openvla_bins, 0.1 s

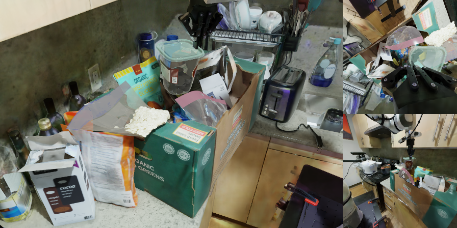R 74 -201 719, -7 75 66, -89 25 -37, 7. Camera 720, 0 -82 -57

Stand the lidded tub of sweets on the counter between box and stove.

130 134 118 126 133 130 0
